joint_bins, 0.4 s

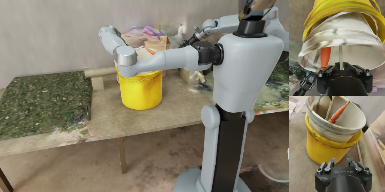R joints 41 66 -81 87 66 -19 -30, 558 123 335, 23 70 -68, 94 2 33, 36. L joints 154 -5 -123 -82 126 -22 -68, 500 451 370, 52 -60 -61, 77 64 2, 11. Camera -786 654 809, 84 -17 -51, -21 -98 -1

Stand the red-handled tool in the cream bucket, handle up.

128 128 128 128 128 128 128 90 128 130 128 130 130 128 125 0
